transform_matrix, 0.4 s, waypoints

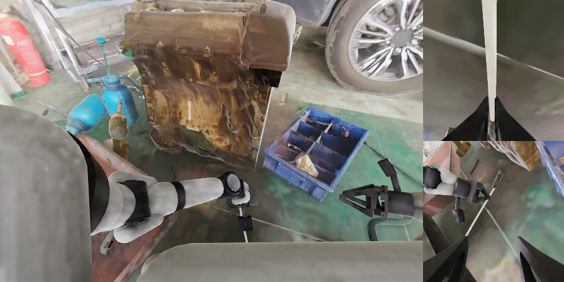R 363 -311 218, 45 77 -45, 54 -64 -55, 49. L 454 -38 33, 31 -3 -95, -6 100 -5, 6. Base. Camera 62 57 745, 71 1 -71, 0 -100 -2
right matrix: 0.711 0.539 0.451 0.363 -0.001 -0.640 0.768 -0.311 0.703 -0.547 -0.454 0.218; gripper: 0.049
left matrix: -0.949 -0.058 0.309 0.454 -0.070 0.997 -0.027 -0.038 -0.306 -0.047 -0.951 0.033; gripper: 0.006
base: 0.000 0.000 0.000

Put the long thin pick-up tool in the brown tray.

right matrix: 0.712 0.538 0.452 0.363 -0.002 -0.641 0.767 -0.311 0.703 -0.547 -0.455 0.218; gripper: 0.050
left matrix: -0.807 -0.435 0.400 0.458 -0.480 0.877 -0.015 0.026 -0.344 -0.204 -0.916 0.112; gripper: 0.000
